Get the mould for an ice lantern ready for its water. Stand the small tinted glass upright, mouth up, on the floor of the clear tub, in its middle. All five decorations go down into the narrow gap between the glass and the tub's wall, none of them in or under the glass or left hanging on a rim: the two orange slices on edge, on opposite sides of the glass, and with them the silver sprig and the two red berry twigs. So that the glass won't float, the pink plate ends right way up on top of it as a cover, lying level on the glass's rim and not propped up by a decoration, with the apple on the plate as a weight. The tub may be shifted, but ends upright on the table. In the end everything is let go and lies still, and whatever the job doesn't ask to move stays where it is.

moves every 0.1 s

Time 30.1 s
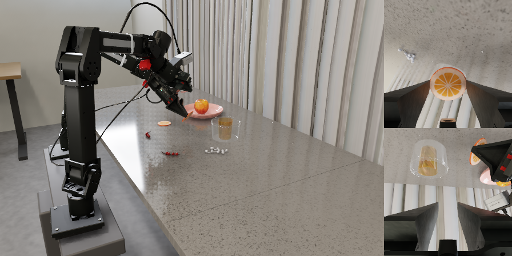C519 R497564525560564549437499578026 L494595543569563464517534593054

L509475487498514478490
L508475487499514478490
L508475487499514478490
L507475487499514478490
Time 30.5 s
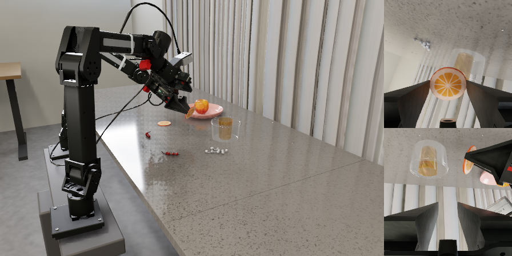C519 R497565525560564548437499578026 L497589539575545451539530587054

L507476488499514478490
L506479487499514479490
L505479487498514479490
L505478487498514479490
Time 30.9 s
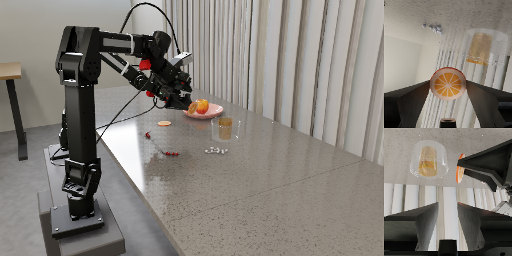C519 R497565525559564548437499578026 L499585535574525438558521578054

L504478488498514479490
L504479487498514479490
L502481488499512482490
L502482490499511484490
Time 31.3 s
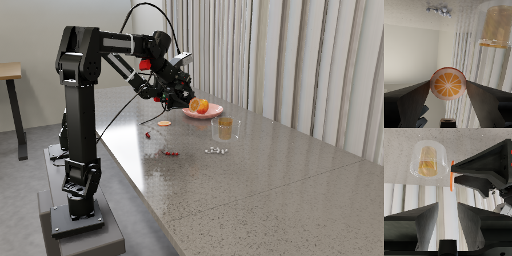C519 R497565525559564548437499578026 L501580531568508427573508568054

L501484492499508487490
L501488494499506491490
R504504504 L500491496500504495490
R508508506 L500493497500502497490
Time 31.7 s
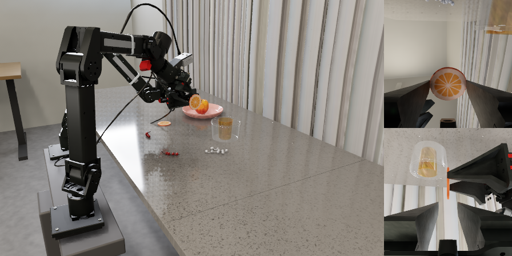C519 R497566526559565548437500578026 L501577529563501423577501563054

R510508508 L500495498
R508504507 L500496499
R506503507 L500497499
R505502506 L500497499
